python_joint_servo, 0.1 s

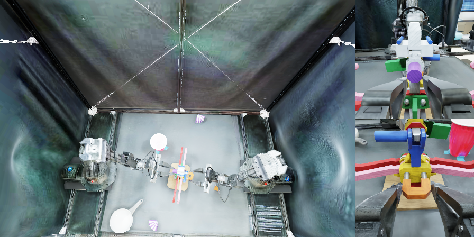R joints 15 12 64 28 -63 -6, -18 -73 85, 16 95 -26, 99 -16 -1, 39. L joints 8 14 58 17 -73 -4, -2 28 134, -16 -99 -2, -99 16 0, 19. Camera -219 16 1240, 44 -1 -90, 1 -100 1
right.servo_j([0.262, 0.215, 1.112, 0.482, -1.108, -0.106])
right.gripper.move(0.039)
left.servo_j([0.137, 0.242, 1.005, 0.301, -1.268, -0.071])
left.gripper.move(0.019)

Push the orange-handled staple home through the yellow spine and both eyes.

right.servo_j([0.250, 0.214, 1.089, 0.468, -1.090, -0.112])
right.gripper.move(0.000)
left.gripper.move(0.008)
